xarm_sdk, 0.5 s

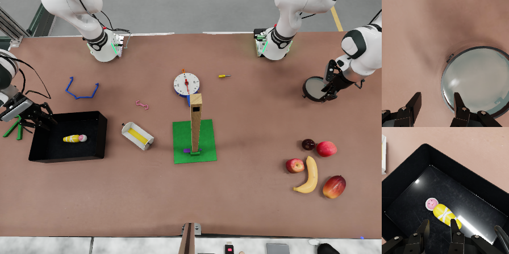R 532 -639 162, 34 36 -87, 69 -72 -3, 35. L 343 706 95, 0 0 -100, -92 38 0, 51. Camera 819 26 939, -33 -2 -94, 0 100 -2
right.set_servo_cartesian([531.7, -638.9, 161.7, -178.1, -29.5, 43.0])
right.set_gripper_position(332)
left.set_servo_cartesian([343.3, 705.5, 95.2, 179.7, 0.1, -112.4])
left.set_gripper_position(484)

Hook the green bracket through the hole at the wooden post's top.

right.set_servo_cartesian([484.6, -806.8, 138.2, -179.5, -31.3, 30.5])
right.set_gripper_position(336)
left.set_servo_cartesian([343.3, 705.4, 95.3, 179.8, 0.1, -112.4])
left.set_gripper_position(479)
